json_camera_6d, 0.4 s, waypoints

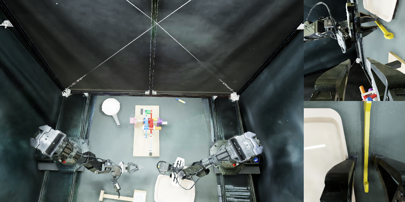R 122 422 1172, -27 32 91, 28 -87 40, 24. L -59 354 1053, 96 12 25, -27 29 92, 27. Camera 1249, 2 -43 -90
{"right": {"position": [0.122, 0.422, 1.172], "rotation": [-0.921, -0.363, -0.144, 0.282, -0.873, 0.397], "gripper": 0.024}, "left": {"position": [-0.059, 0.354, 1.053], "rotation": [-0.034, 0.949, -0.312, -0.275, 0.292, 0.916], "gripper": 0.027}}

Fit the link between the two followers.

{"right": {"position": [0.122, 0.421, 1.173], "rotation": [-0.920, -0.366, -0.140, 0.286, -0.873, 0.396], "gripper": 0.020}, "left": {"position": [-0.059, 0.354, 1.053], "rotation": [-0.034, 0.950, -0.311, -0.275, 0.290, 0.917], "gripper": 0.028}}
